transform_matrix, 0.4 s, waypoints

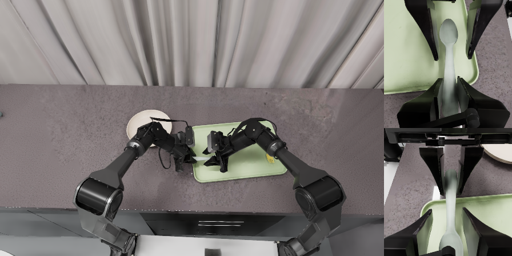R 280 11 89, -8 69 -72, 100 9 -3, 41. L 280 67 76, 2 -59 -80, -100 -5 2, 21. Camera -125 47 878, 56 3 -83, 5 -100 0
right matrix: -0.043 0.996 -0.084 0.280 0.718 0.090 0.690 0.011 0.694 -0.031 -0.719 0.089; gripper: 0.041
left matrix: 0.053 -0.998 0.020 0.280 -0.803 -0.054 -0.593 0.067 0.594 0.015 -0.805 0.076; gripper: 0.021

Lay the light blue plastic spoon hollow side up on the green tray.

right matrix: -0.048 0.996 -0.069 0.283 0.716 0.082 0.694 0.017 0.697 -0.016 -0.717 0.080; gripper: 0.037
left matrix: 0.059 -0.998 0.029 0.280 -0.803 -0.065 -0.593 0.067 0.593 0.011 -0.805 0.076; gripper: 0.015
